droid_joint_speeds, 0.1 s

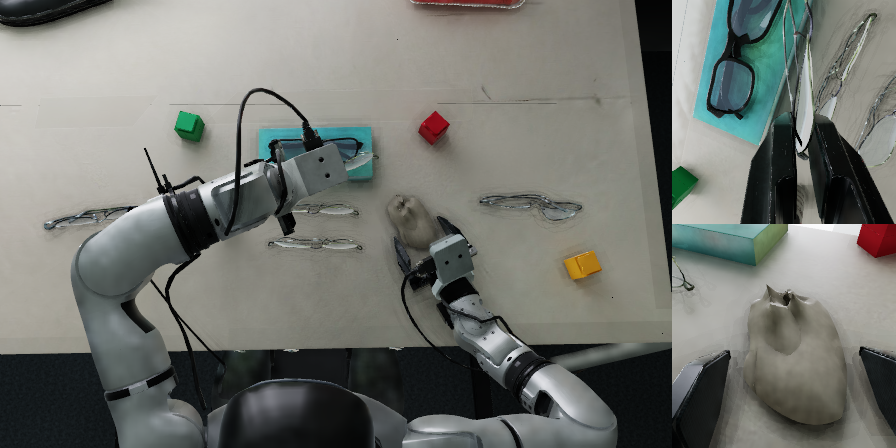R joints -11 -71 57 -11 57 -23 -13, 277 -156 13, 82 42 -38, 45 -89 -1, 72. L joints -104 41 -83 5 -82 67 -7, 323 28 107, 32 -22 -92, -89 -40 -21, 7. Camera 128 -21 861, 18 -1 -98, 3 -100 1

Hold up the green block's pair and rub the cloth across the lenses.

[-0.02, 0.03, -0.01, 0.02, 0.00, 0.01, -0.01, 0.12, 0.00, 0.00, 0.00, 0.00, 0.00, 0.00, 0.00, 1.00]
